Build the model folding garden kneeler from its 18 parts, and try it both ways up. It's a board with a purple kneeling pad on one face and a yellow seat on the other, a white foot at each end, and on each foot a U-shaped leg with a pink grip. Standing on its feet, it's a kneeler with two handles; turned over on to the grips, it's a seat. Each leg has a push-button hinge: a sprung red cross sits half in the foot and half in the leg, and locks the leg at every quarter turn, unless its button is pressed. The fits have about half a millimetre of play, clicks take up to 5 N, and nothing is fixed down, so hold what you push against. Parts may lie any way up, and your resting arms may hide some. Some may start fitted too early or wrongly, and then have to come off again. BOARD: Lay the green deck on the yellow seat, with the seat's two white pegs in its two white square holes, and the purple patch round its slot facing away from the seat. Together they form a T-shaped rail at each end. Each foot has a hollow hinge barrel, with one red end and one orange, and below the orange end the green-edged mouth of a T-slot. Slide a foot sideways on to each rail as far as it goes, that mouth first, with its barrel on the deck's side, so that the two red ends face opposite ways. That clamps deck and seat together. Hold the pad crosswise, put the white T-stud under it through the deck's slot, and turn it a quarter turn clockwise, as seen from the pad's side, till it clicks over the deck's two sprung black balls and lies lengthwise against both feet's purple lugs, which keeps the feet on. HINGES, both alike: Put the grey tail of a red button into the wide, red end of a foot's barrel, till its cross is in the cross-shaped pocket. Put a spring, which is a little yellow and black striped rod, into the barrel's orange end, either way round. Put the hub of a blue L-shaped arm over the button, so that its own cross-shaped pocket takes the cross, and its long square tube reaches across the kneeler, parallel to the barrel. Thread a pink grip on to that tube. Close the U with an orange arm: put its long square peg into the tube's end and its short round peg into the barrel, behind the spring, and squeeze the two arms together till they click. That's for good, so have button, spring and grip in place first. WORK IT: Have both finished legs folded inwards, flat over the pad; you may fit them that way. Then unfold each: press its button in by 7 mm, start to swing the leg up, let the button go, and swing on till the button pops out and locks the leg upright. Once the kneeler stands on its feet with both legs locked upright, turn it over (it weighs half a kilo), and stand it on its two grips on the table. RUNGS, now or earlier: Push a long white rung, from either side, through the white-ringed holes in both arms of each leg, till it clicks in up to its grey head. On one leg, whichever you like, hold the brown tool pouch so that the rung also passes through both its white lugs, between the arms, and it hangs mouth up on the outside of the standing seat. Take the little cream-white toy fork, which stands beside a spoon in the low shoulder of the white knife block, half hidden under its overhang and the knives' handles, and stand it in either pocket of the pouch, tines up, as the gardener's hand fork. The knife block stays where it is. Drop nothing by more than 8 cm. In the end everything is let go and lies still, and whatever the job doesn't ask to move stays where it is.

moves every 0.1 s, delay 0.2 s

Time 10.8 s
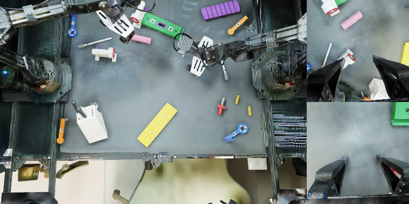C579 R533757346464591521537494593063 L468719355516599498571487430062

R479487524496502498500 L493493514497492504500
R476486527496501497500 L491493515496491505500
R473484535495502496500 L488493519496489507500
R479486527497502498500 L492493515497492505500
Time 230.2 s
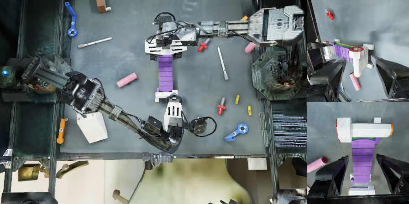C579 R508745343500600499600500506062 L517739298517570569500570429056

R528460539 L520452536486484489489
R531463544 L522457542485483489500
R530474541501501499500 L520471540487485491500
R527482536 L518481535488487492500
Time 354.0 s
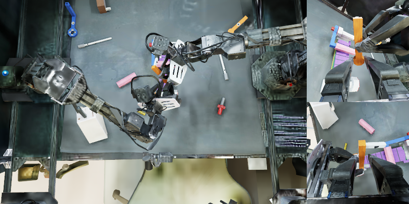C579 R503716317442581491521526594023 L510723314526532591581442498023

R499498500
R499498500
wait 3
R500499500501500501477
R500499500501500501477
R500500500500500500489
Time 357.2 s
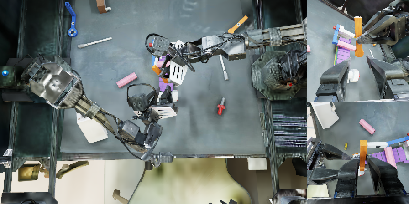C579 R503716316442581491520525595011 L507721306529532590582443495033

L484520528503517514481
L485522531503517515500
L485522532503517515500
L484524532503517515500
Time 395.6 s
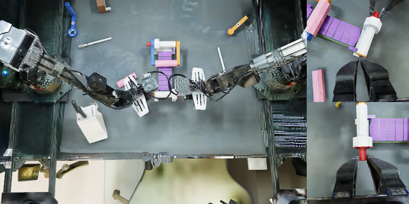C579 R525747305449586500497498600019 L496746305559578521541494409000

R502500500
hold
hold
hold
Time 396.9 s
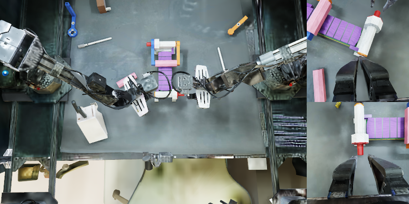C579 R528742306449586500498498600023 L495746306559578522541494409005

R503498497 L477496519499502503506
R502501498 L474496527499503506500
R501502497 L471493533499503506500
R501501498 L479497523498500504500
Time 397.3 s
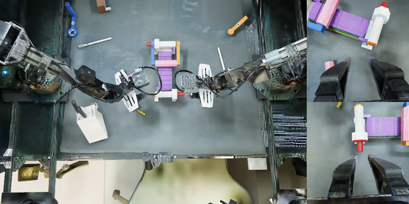C579 R530739306449586500498498600023 L487744311557580519537496407035

R501501498 L478498522498500505500
R501501498 L475497524498503506500
L470496531498503507500
L478498522498500505500
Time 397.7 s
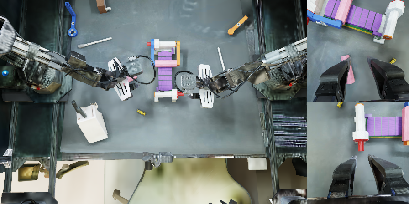C579 R530739306450586500497498600023 L479742319553583517533498406035

L477499521498500505500
L474498523498502506500
L471497531498502507500
L478499521498500505500
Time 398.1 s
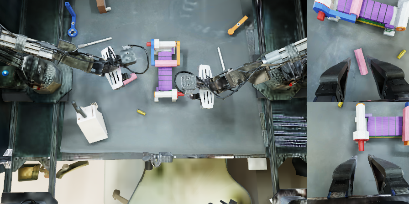C579 R530739305450586500497498600023 L472739328549586514529499404035

L478500520498500505500
L475499521498502506500
L471498530498502507500
L479500520497500505500
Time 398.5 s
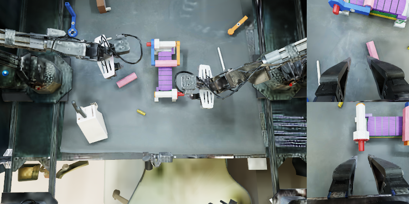C579 R530739305450586500497498600023 L464737337544589512525501403035

L478500519497500506500
L476499520497502506500
L472497528498502507500
L481498520498500504500
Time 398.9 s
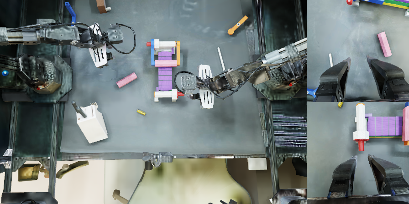C579 R530739305450586500497498600023 L456736346538592510522502402035

L484496519498501504500
L483493522498503504500
L477492529498502505500
L484494521498500504500
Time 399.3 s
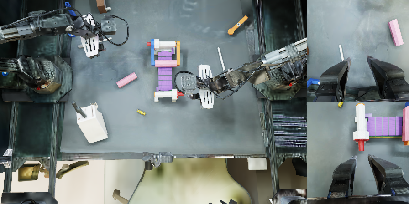C579 R530739305450586500497498600023 L447734354532595508518503402035

L485495519498501504500
L483495522498503504500
L477494529497502505500
L484496521497500504500
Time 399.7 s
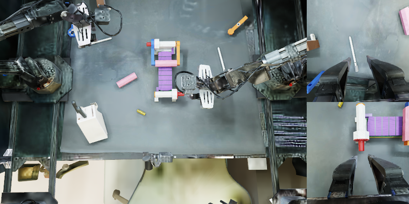C579 R530739305450586500497498600023 L440732363526596507514503401035

L485496520497501504500
L483496523498503505500
L477495529498503506500
L484497521498501504500
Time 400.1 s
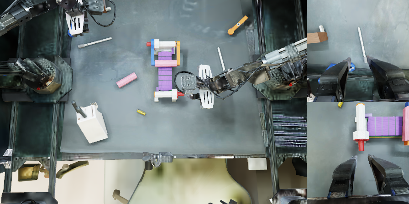C579 R530739305450586500497498600023 L432730371520598505510503401035

L484497520498502504500
L482495524498503505500
L477494530498503505500
L484497521498501504500
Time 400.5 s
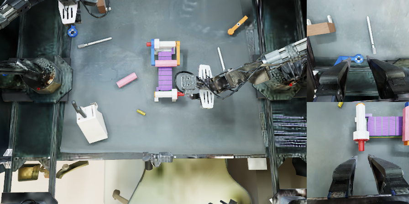C579 R530739305450586500497498600023 L425728379514599503506503400035

L484497521498501504500
L484496522498503504500
L482496524498503504500
L484496521498502503500
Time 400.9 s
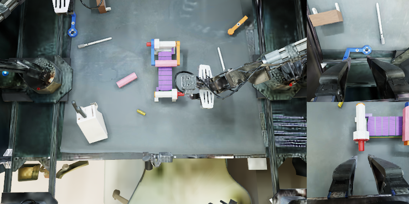C579 R530739305450586500497498600023 L418726388508600502503502400035

L492499512
L494502509499500501500
L495505508499501501500
L495505509
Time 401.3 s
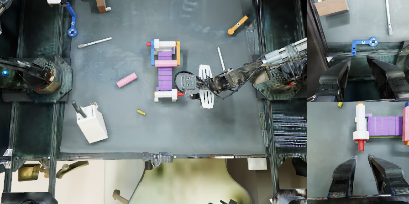C579 R530739305450586500497498600023 L412724394504600501500501400035

L496505508499500501500
L497505507
L498504506499501500500
L500505504
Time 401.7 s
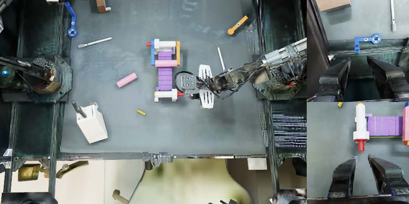C579 R530739305450586500497498600023 L409726397501600500499500400035

L501506502
L502507501
L502507500
L502506498
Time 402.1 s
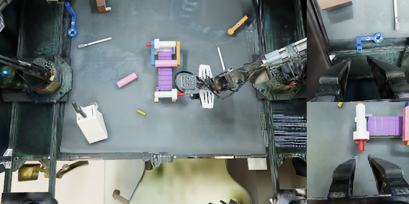C579 R530739305450586500497498600023 L409727398501600501498501400035

L501506497
L501505496
L501505496
L501505496
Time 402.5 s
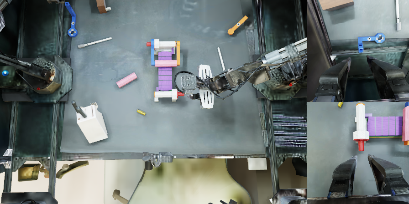C579 R530739305450586500497498600023 L409727399501600501498501400035

L501504497
L501503498
L500502499
hold
hold
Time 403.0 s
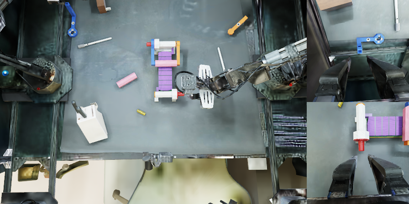C579 R530739305450586500497498600023 L409728398502600500498500400035

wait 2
L501504499
L501508498
L503513497
L503516497
L503514497
